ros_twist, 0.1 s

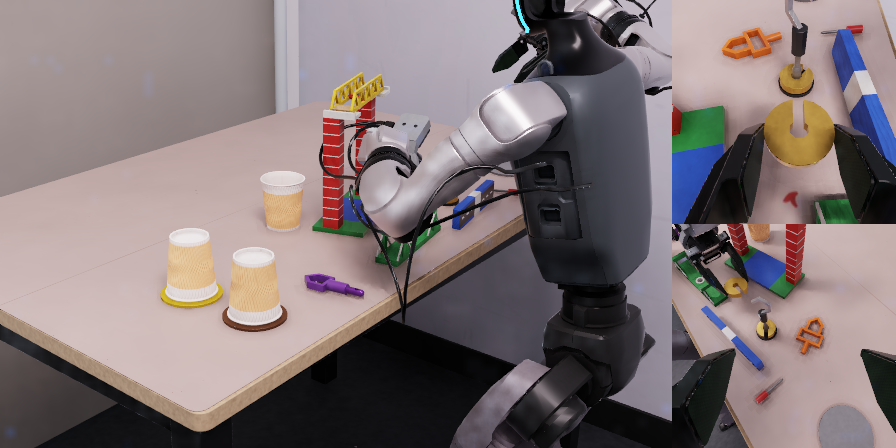R 229 -294 208, 48 65 -59, 80 -60 -1, 82. L 259 -74 62, 7 -86 -51, -100 -8 1, 44. Camera -489 1169 564, 55 -75 -37, -80 -60 1

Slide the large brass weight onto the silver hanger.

right_twist: {linear: {x: 0.000, y: 0.000, z: 0.000}, angular: {x: 0.00, y: 0.00, z: 0.00}}
right_gripper: {position: 0.082}
left_twist: {linear: {x: 0.014, y: -0.102, z: -0.053}, angular: {x: 0.01, y: 0.01, z: -0.21}}
left_gripper: {position: 0.031}
